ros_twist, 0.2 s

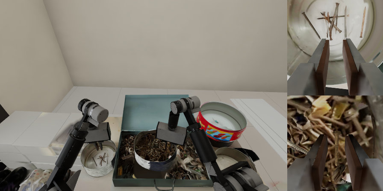R 566 -132 107, 0 0 -100, -31 -95 0, 17. L 552 236 128, 0 0 -100, 14 -99 0, 13. Base. Camera 130 -2 777, 81 1 -59, 0 -100 0

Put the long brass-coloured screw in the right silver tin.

right_twist: {linear: {x: -0.003, y: 0.001, z: -0.025}, angular: {x: 0.00, y: 0.01, z: 0.01}}
right_gripper: {position: 0.017}
left_twist: {linear: {x: 0.000, y: 0.000, z: 0.000}, angular: {x: 0.00, y: 0.00, z: 0.00}}
left_gripper: {position: 0.012}
cmd_vel: {linear: {x: 0.000, y: 0.000}, angular: {z: 0.00}}
